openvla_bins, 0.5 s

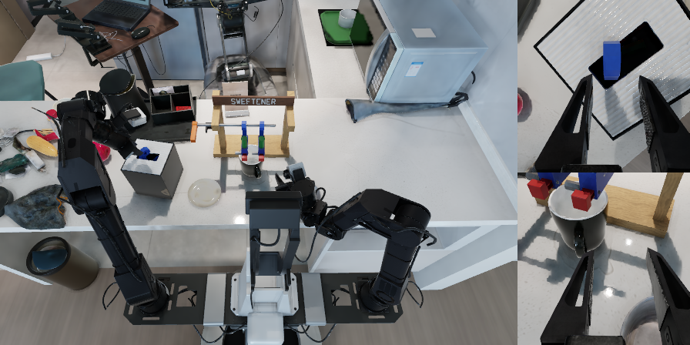R 76 7 897, -33 -58 74, 94 -28 20, 37. L -367 -75 879, 23 20 95, 66 68 -30, 33. Camera 904, 1 -55 -84

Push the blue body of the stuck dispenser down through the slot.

128 128 128 128 128 128 95 128 128 128 128 128 128 80
